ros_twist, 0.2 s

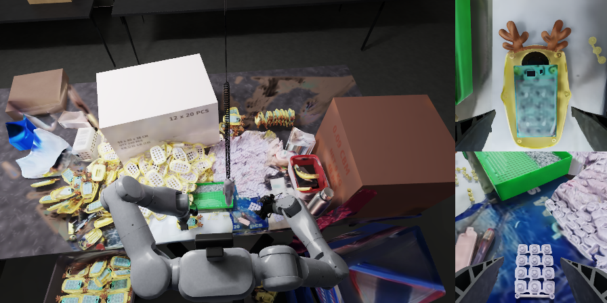R 376 -205 37, 33 58 -74, 86 -50 -1, 57. L 314 175 35, 1 0 -100, -100 -8 -1, 76. Camera -126 -27 1407, 53 -3 -85, -5 -100 0

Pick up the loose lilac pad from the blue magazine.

right_twist: {linear: {x: -0.008, y: -0.023, z: -0.002}, angular: {x: -0.03, y: 0.02, z: 0.04}}
right_gripper: {position: 0.056}
left_twist: {linear: {x: 0.001, y: -0.003, z: 0.031}, angular: {x: 0.00, y: 0.00, z: 0.00}}
left_gripper: {position: 0.076}
